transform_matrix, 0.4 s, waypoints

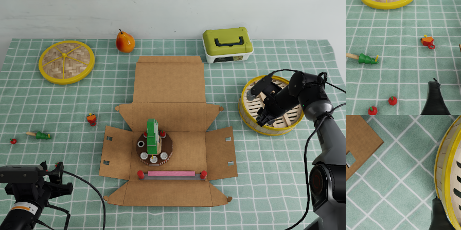R 393 -292 112, 14 15 -98, 71 -71 0, 34. L 200 298 204, 85 0 -52, 0 -100 0, 35. Camera 0 -3 851, 47 0 -88, 0 -100 0
right matrix: 0.693 0.707 0.141 0.393 0.692 -0.707 0.146 -0.292 0.203 -0.003 -0.979 0.112; gripper: 0.034
left matrix: 0.521 -0.004 0.854 0.200 -0.006 -1.000 -0.001 0.298 0.854 -0.005 -0.521 0.204; gripper: 0.035

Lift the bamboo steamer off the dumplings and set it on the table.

right matrix: 0.688 0.710 0.151 0.398 0.694 -0.705 0.145 -0.286 0.209 0.004 -0.978 0.077; gripper: 0.033
left matrix: 0.522 -0.004 0.853 0.200 -0.007 -1.000 -0.001 0.299 0.853 -0.005 -0.522 0.203; gripper: 0.036
